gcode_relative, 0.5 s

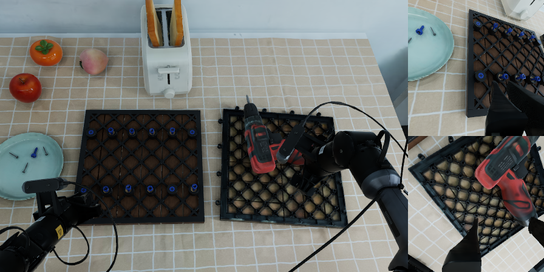R 296 -290 127, 24 3 -97, 77 -61 17, 81. L 267 211 79, 67 -26 -70, -5 -95 30, 18. Camera -3 13 863, 47 -9 -88, -7 -100 7

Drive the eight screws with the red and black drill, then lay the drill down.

T1 G91 G1 X34.9 Y10.8 Z-2.4 A2.5 B2.8 C15.2 S80.4
T2 G91 G1 X-7.7 Y8.3 Z-2.7 A9.9 B-7.6 C-17.3 S19.0
